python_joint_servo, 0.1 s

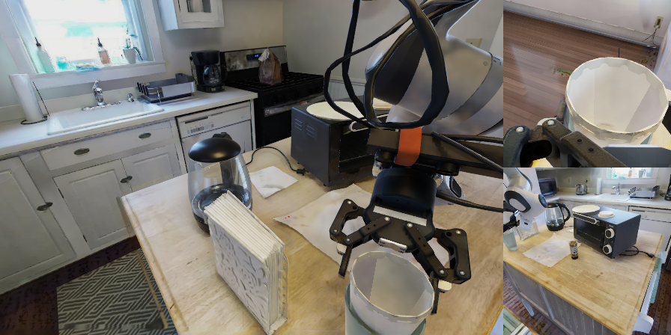R joints 22 9 -14 -143 68 108 29, 352 264 143, -30 83 -47, 94 35 1, 88. Camera 297 484 422, 70 -53 -48, -62 -78 -6
arm.servo_j([0.391, 0.163, -0.237, -2.488, 1.180, 1.889, 0.504])
arm.gripper.move(0.088)

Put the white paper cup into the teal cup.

arm.servo_j([0.391, 0.155, -0.237, -2.493, 1.177, 1.889, 0.509])
